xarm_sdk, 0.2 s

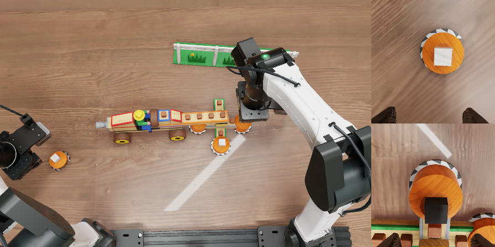R 326 -134 109, 0 -1 -100, -100 -2 0, 44. L 214 424 122, 20 -13 -97, -69 -73 -4, 44. Camera 20 38 903, 33 -1 -94, -2 -100 0
right.set_servo_cartesian([326.0, -134.2, 108.9, 179.8, -0.3, -88.8])
right.set_gripper_position(400)
left.set_servo_cartesian([214.2, 423.9, 121.6, -177.6, -13.4, -44.0])
left.set_gripper_position(400)

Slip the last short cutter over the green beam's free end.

right.set_servo_cartesian([326.1, -134.5, 108.9, 179.8, -0.3, -88.9])
right.set_gripper_position(403)
left.set_servo_cartesian([210.9, 412.1, 116.0, -179.2, -14.6, -44.1])
left.set_gripper_position(402)
